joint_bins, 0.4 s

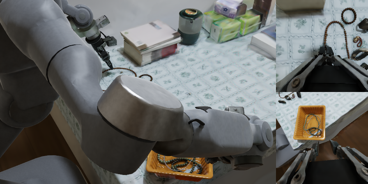R joints 53 1 -117 93 43 -8 -42, 390 -402 173, 25 43 -87, 87 -49 1, 40. L joints 43 -25 25 -99 -86 31 -25, 409 336 36, 37 -9 -92, -8 -99 7, 5. Camera -126 -854 957, 38 67 -63, 87 -49 0

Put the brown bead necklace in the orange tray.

128 128 128 128 128 128 128 117 100 159 119 103 44 155 110 0
